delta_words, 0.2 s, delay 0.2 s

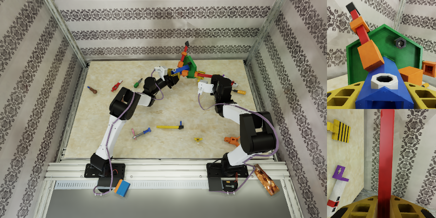R 264 782 625, 3 27 96, -6 -96 27, 12. L 55 818 695, 82 -19 54, 49 -26 -83, 38. Camera 966, -2 87 49, 100 2 0

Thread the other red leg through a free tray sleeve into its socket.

R up 1 tipaway 0 close 5 L up 1 tipaway 0 close 38
